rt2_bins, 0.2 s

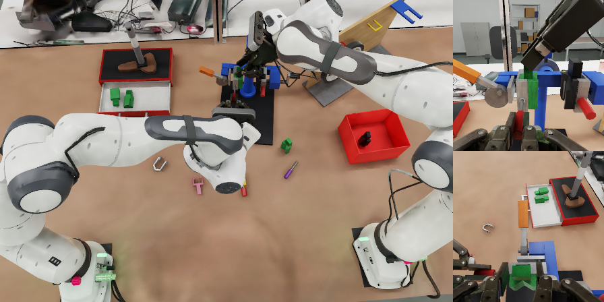R 520 -54 377, 9 64 -76, 99 -14 1, 39. L 450 -30 314, 96 -13 -26, -13 -99 0, 13. Camera -164 24 1267, 41 -2 -91, -6 -100 -1

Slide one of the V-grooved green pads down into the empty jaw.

0 126 118 139 128 128 128 145 131 127 128 128 128 128 254
